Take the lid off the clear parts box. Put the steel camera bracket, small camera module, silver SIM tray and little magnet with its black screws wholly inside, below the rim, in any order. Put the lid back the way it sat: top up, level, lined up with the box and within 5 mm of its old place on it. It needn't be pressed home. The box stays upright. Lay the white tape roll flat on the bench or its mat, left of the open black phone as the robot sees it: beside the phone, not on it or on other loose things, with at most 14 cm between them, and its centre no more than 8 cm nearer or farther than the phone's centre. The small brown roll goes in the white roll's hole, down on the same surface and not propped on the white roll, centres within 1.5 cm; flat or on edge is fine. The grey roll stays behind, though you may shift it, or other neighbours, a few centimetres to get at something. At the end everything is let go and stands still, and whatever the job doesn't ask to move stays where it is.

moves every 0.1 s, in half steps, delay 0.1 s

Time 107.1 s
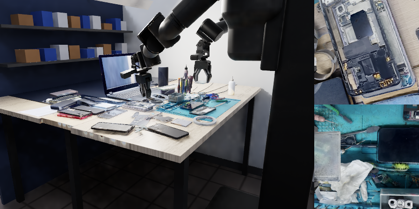C515 R565561602500600500416500555064e624467633 L483576576513598512439498579030e506494494

L500510498500484496500
L500506498500490498500
L504504500
hold
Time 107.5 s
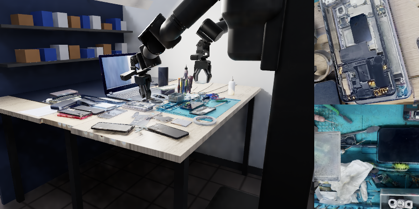C515 R565561602500600500416500555064e624467633 L483578575514598513433500574030e507495495

hold
hold
L502516502
L504532504
L506534502
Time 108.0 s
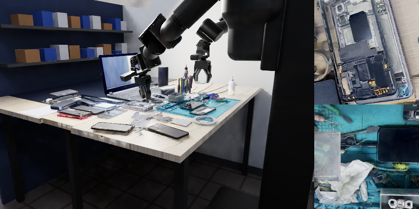C515 R565561602500600500416500555064e624467633 L483579576514598514433499574030e508495496

L508528500
L504516500500500500476
L502508500500500500476
L502502500500500500485
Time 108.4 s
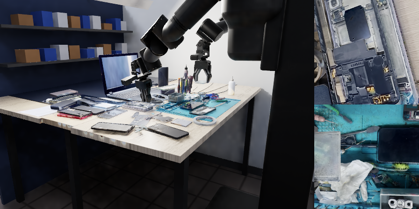C515 R565561602500600500416500555064e624467633 L483584576514598514433499574015e510495498

hold
hold
hold
L500466496
L502432494
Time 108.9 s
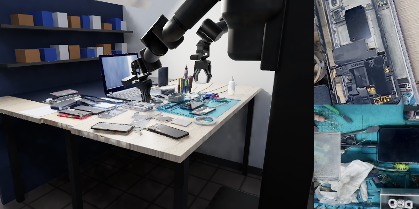C515 R565561602500600500416500555064e624467633 L484583576514598513433500574010e510495498

L496448498
L494480500
L496498498
hold
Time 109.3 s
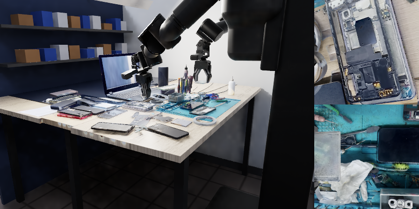C515 R565561602500600500416500555064e624467633 L484576575514598514433499574010e506495493

hold
L513492483498504502491
L528486464498508504491
L538488456498510502491
L539492452498508502491
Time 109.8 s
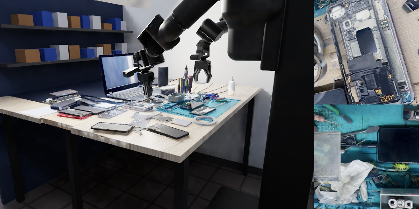C515 R565561602500600500416500555064e624467633 L487573571513598512435499576010e505496487

L537496454498510504491
L541500454498512504491
L539502454498510504491e487498453
L539504454498510504491e485494457
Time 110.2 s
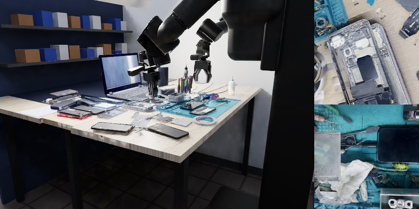C515 R565561602500600500416500555064e624467633 L495572562511599511441498580010e504498477

L535502454498510504491
L536502456498510504491
L539504454498510504491
L541506452498510504491
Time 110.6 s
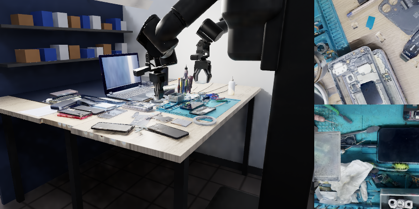C515 R565561602500600500416500555064e624467633 L502572554508599509446497584010e502498469

R483500485 L539506452498510504491
R464500470502500502500 L539506452498510502491
R452502459 L541504454496510502491e494492470
R454502459 L539504454496510504491e492490472
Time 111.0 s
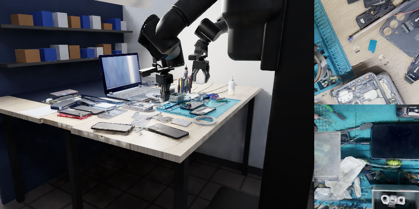C515 R561561598500600501417499555064e619470632 L510573544506600507452496588010e502498461

R454502461502500502500 L538502456498510504491
R454502461 L536502456498510504491
R455502456 L539504454498510504491
R456502458502500500500 L541504454498510502491
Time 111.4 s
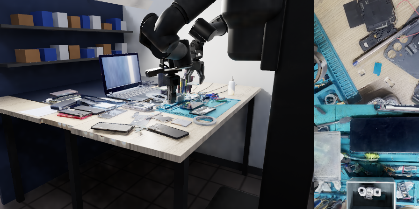C515 R551561591499600502417498555064e607476629 L517573536503600506458496591010e502497456

R454502461 L541506452498510502491
R454502459e427494480 L539504452498510504491
R444504475504500504500 L541506452498510502491
R437506486504500504500 L543506451496510502491e497492484
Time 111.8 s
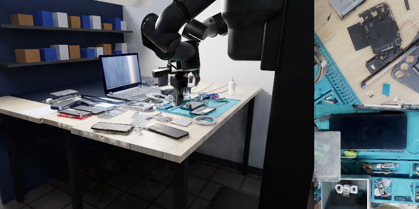C515 R543562582499600503417498555064e595479624 L524574527500600505465495594010e503497451

R450520497502500500500 L541504452496510504491e497492488
R453528511502500500500 L538500458498510504491
R455532527504500502500 L538502456498510502491
R460532530 L539504454498510502491
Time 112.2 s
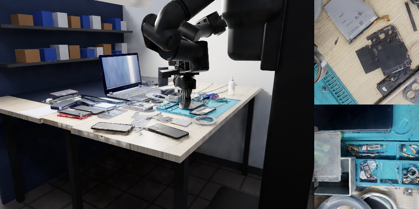C515 R532566583498600505417496555064e586478621 L532575518498600504472495596010e503496448

R468528528504500500500e474482494 L541506450496510502491
R471526526e473484492 L543504449496510502491
R479512517 L543506451498510502491
R495504510 L543506451498510502491
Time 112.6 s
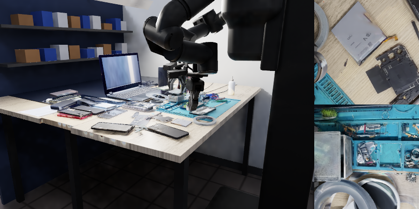C515 R526572587498600506417495555064e582476619 L539575510495600504479496598010e504496444

L539512452496508502491e506506500
L536514458496506502491e504506504
L525510475
L519516481
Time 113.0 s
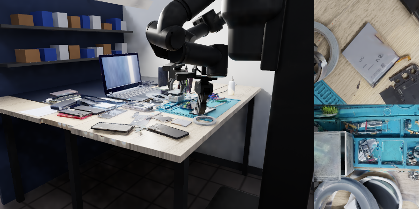C515 R526572588498600507417495555064e581475619 L546577501493600502483496599010e506497443

Re492488500 L515518483
Re490486501 L513516485
R496498502 L509514489
L506508494
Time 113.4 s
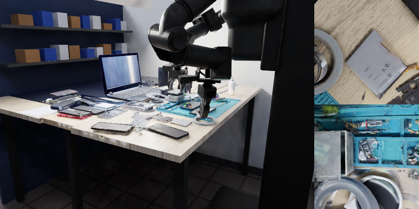C515 R526572588498600507416494555064e580474619 L549580499493600502484497599009e507499442

L506508494e497500510
L508510494e497500510
L504510496
L504510494
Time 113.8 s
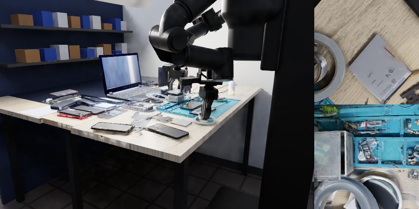C515 R526572588498600507417495555064e580474619 L550582497493600502484497599009e508499443

Re492486500 L506508494
Re492486500 L504504496
R498498504
hold
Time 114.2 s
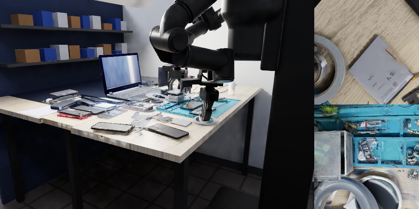C515 R526572588498600507417494555064e579473619 L550583496493600502484497599009e508500443

hold
hold
hold
hold
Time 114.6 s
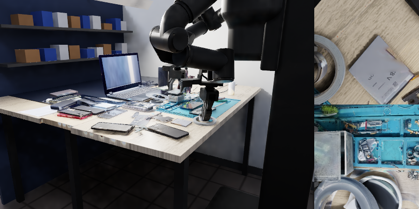C515 R526572588498600507417495555064e579472619 L551583497493600502484497599009e508500443

hold
R498504500 L500506500
R498510502 L500510500
R500514502500502500500 L500510500
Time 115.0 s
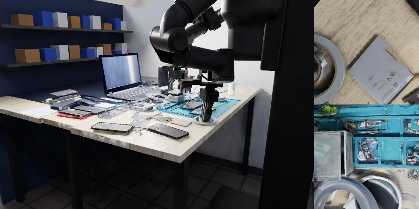C515 R525573588498600507417494555064e579473619 L550583496493600502484497599009e508500443

R502516500 L500510500
R502512494 L500506502
R502504492
R502502492 L500500502500500500514
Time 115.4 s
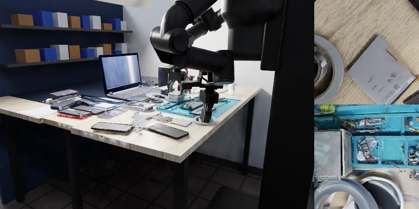C515 R526575588498600507417494556064e579474619 L550585496493600502484497599009e509500443

R502502492496500498500 L500500500500500500508
R502504492494500496500e494488502 L500500500500500500506
R502506500492500496500e494484504
R496502504496500500514
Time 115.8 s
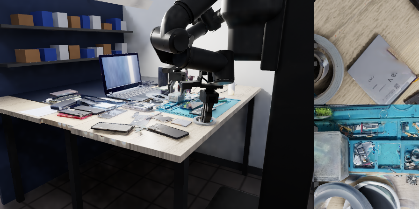C515 R526575586499600503417498556064e579473619 L551585497493600502484497599017e509500443

R500500506500502500513
R500500502500500500509
hold
hold
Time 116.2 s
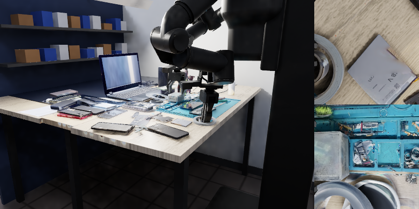C515 R526576586499600502417498556075e578472619 L551585497493600502484497599017e509500443

hold
hold
L500478500
L500456500
L500446502502500500513
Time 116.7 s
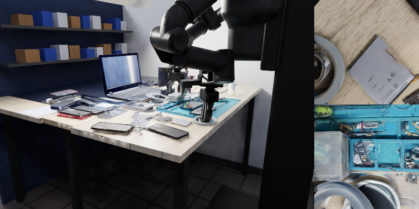C515 R526576587499600502417498556075e579472619 L551582496493600502484497599017e508500443

L498444502502502500513
R500472500 L498450500500502500539
R500446500 L498458502500500500532
R496430496 L500460502502500500521
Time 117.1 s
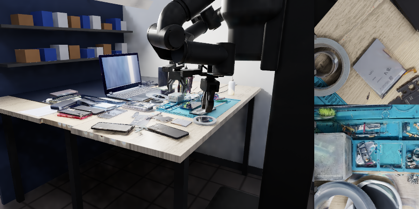C515 R526573587500600502417498556075e579470620 L551572496493600502484497599047e506497444

R496428496 L500460502502500500505
R496456498 L500476500
R496484498 L498492502e502498492
Le503500490
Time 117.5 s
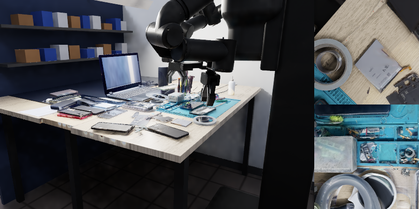C515 R526562587499600502417498556075e579465622 L551566496493600502484497599059e505496444

hold
hold
hold
hold
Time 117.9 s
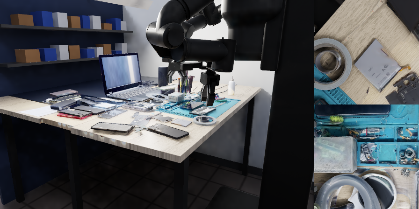C515 R526562587499600502417498556075e579465622 L550566496493600502484497599059e505496443

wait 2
R488502497498516502500
R474502496498534504500
R466504494496540506492
R467508488494538506492
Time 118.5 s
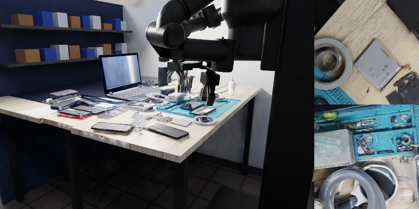C515 R522562587497600503426496567075e579470620 L550566496493600502484496599059e505496443

R469508488494540504490e493540474
R469508488494540504494e490536473
R466504496498540506492
R469508492496540504494
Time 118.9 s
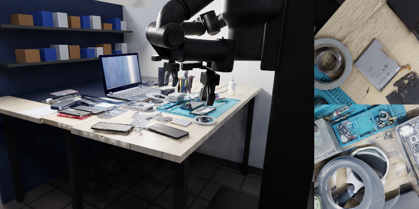C515 R516562586493600503448494585064e578479615 L550566496493600502484496599059e505496443

R471510486492540504492e495532474
R471508488494540506495e495518482
R472508498498540506492
R474512494496538504495
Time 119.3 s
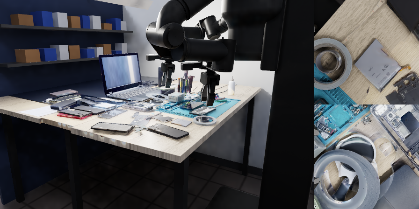C515 R509563585489599503474494596055e578486610 L550566496493600502484496599059e505496443

R478516493494538504492
R480516495496540504495e508512496
R484530495498524502500e498502494
R486538503
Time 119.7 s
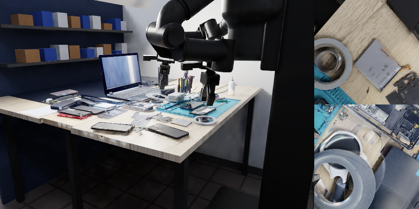C515 R504566583486599503500497600047e579489608 L550566496493600502484496599059e505496443

R486532501
R490524499
R494522500
R496520502
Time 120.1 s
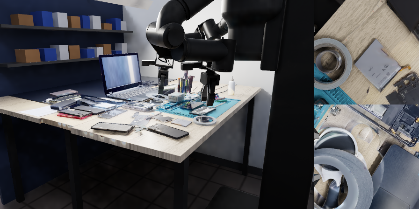C515 R503572583486599504502496600047e577490606 L550566496493600502484496599059e505496443

R496516502
R498510500
R498508500
R498512500
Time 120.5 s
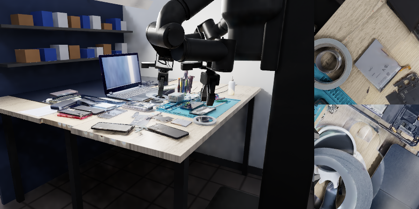C515 R502575583486599504502496600047e576490605 L550566496493600502484496599059e505496443

R498516500
R498514500
R500508500
hold
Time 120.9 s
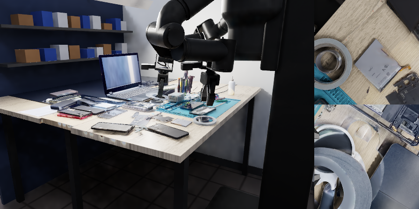C515 R502577583486599504502496600047e575490604 L550566496493600502484496599059e505496443

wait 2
R498518500
R496534502
R500530500
R500518500
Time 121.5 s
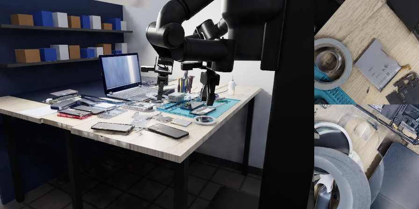C515 R501581583486599504502496600047e575491602 L550566496493600502484496599059e505496443

R500508500500500500472
R500502500500500500472
R500500500500500500481
R500500500500500500488
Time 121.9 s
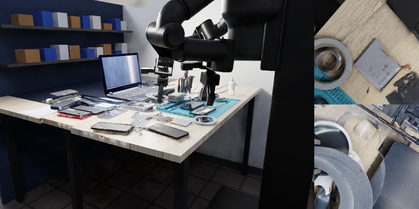C515 R501583583486599504502496600032e574491602 L550566496493600502484496599059e505496443

R500500500500500500488
R500500500500500500488
R500488500
R500476500
R491480490
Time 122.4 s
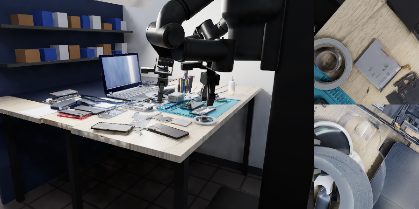C515 R502581583487599504502496600032e574491602 L550566496493600502484496599059e505496443

R485492483
R485496477
R489496487
R489496491
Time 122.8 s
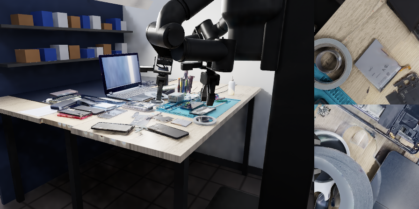C515 R500580580487599504501496600032e573491600 L550566496493600502484496599059e505496443

R489498491
R489496489
R491496490
R491498490
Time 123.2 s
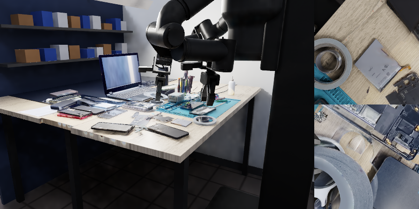C515 R499580578487599504501496600032e571491599 L550566496493600502484496599059e505496443

R489498489
R492496494
R496496498
R498498502
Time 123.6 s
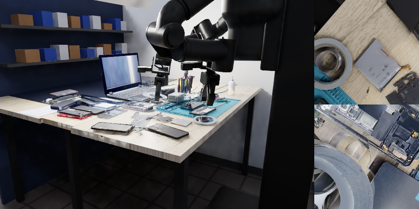C515 R498580576486599504501496600032e570491597 L550566496493600502484496599059e505496443

hold
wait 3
R498504500498500498490
R498510500496500496490
R500512502498500494490
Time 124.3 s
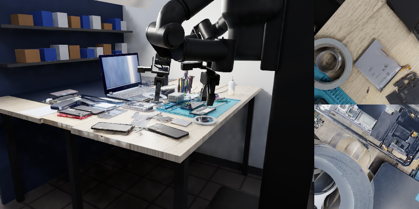C515 R497581576487599502502498600032e570490597 L550566496493600502484496599059e505496443

R500510502
R500510502
R500512502
R500514502
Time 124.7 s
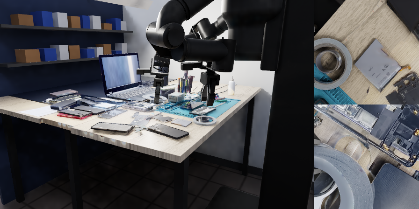C515 R497583576489599501502499600032e568490595 L550566496493600502484496599059e505496443

R502510500
R502506502500500498515
R502504502500500498516e494494500
R500500500500500500512
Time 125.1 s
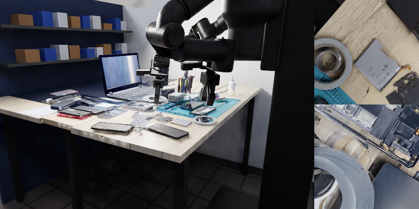C515 R497584576489599501502499600038e567489594 L550566496493600502484496599059e505496443

R500500500
hold
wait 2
R504470500
R506440500
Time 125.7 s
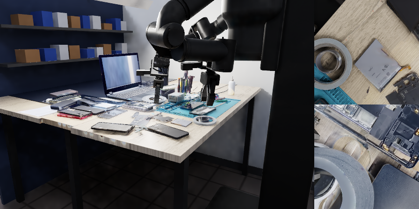C515 R497583576490599501502499600045e567489595 L550566496493600502484496599059e505496443

R504412500498500500515
R506396500498500500515
R500432500498500502510
R496478502
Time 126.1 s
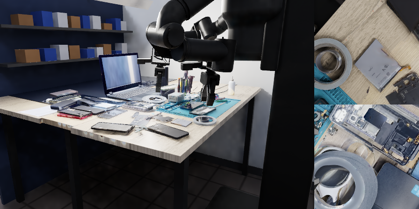C515 R499567575490600501502499600058e570487601 L550566496493600502484496599059e505496443

hold
hold
hold
hold
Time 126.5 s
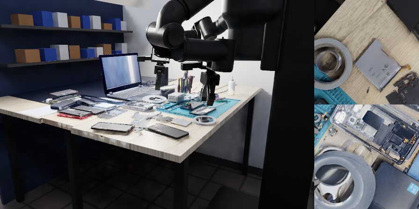C515 R499565575490599501502500600059e570487602 L550566496493600502484496599059e505496443

hold
hold
hold
hold
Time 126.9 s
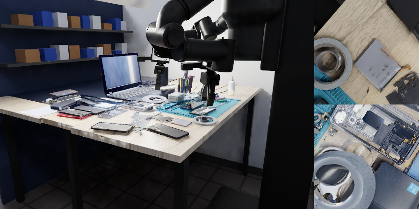C515 R499565575490599501502500600059e571487602 L550566496493600502484496599059e505496443

hold
hold
hold
hold
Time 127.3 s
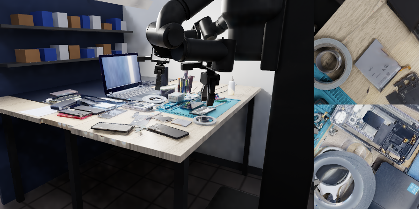C515 R499565575490599501502500600059e571487602 L550566496493600502484496599059e505496443

done
